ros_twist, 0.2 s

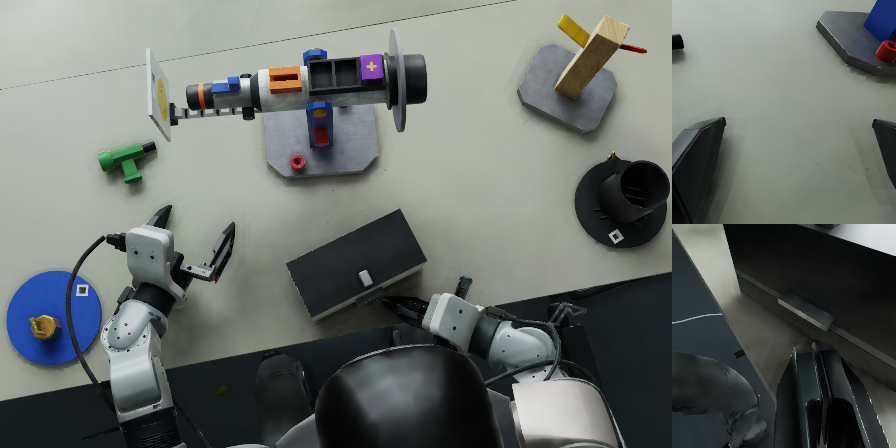R 150 -42 19, 54 77 -34, 82 -57 1, 0. L 302 168 23, 79 -52 -34, -48 -86 20, 83. Camera 77 42 933, 20 -4 -98, -21 -98 0

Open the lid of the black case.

right_twist: {linear: {x: 0.002, y: -0.002, z: 0.000}, angular: {x: 0.00, y: 0.00, z: 0.00}}
right_gripper: {position: 0.000}
left_twist: {linear: {x: 0.000, y: 0.000, z: 0.000}, angular: {x: 0.00, y: 0.00, z: 0.00}}
left_gripper: {position: 0.083}
